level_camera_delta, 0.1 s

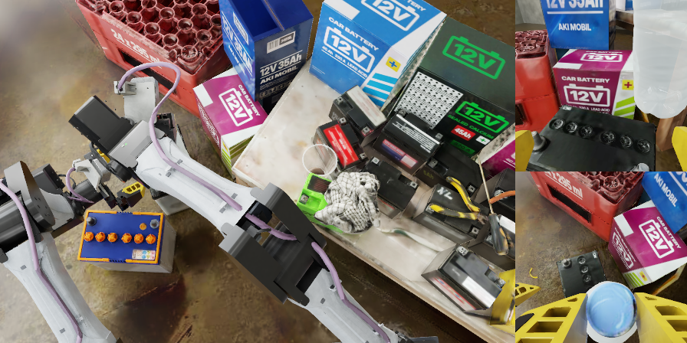R -196 732 374, 0 72 70, 100 -6 6, 30. L -297 922 355, 77 12 62, 63 0 -78, 94. Camera 892, 0 94 35, 100 0 0

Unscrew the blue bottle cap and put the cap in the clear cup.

R487476519513505507489 L504502496500502498500
